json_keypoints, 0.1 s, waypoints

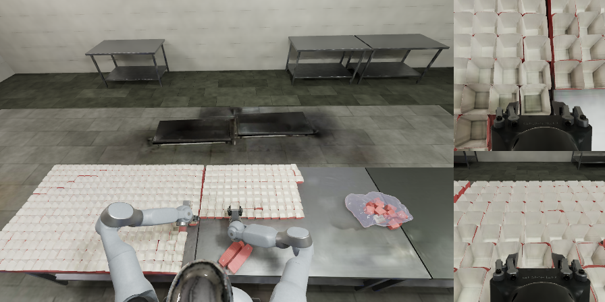R 639 -78 56, 82 0 -57, 0 -100 0, 60. L 535 208 57, 35 1 -94, 0 -100 -1, 60. Camera -47 -65 1322, 70 3 -72, 2 -100 -2
{"right": {"points": [540.6, -77.9, 124.5, 639.0, -38.0, 55.8, 639.0, -117.8, 55.9]}, "left": {"points": [493.2, 207.0, 169.8, 534.9, 167.6, 57.0, 534.5, 248.1, 57.5]}}

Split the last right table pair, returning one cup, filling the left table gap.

{"right": {"points": [539.8, -79.6, 137.0, 638.3, -39.1, 68.6, 638.3, -119.9, 68.5]}, "left": {"points": [492.8, 207.4, 185.1, 533.5, 167.9, 72.0, 533.3, 248.6, 72.5]}}
